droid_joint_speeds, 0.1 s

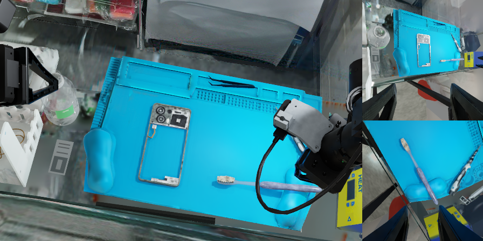R joints 0 93 82 -70 -11 -62, 322 -220 163, 15 18 -97, 89 -46 5, 38. L joints 5 81 93 -75 31 -6, 314 193 300, 43 -48 -77, -6 -86 51, 65. Camera 0 3 852, 47 -2 -88, 12 -99 9

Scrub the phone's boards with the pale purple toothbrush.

[0.15, 0.31, 0.04, 0.08, 0.05, -0.49, 0.62, 0.10, 0.04, -0.30, 0.18, 0.41, 0.07, 0.34]
